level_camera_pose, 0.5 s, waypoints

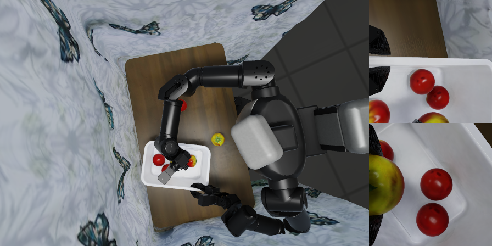R -40 1295 -134, -9 99 -11, -74 1 67, 71. L 37 1276 -278, -67 74 8, 11 0 99, 15. Camera 1444, 0 100 5, 100 0 0
R490824216491599489426501567071 L509819180433574508511500599015

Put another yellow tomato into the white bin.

R487850217493599492425500566065 L509819180433574508511500599009
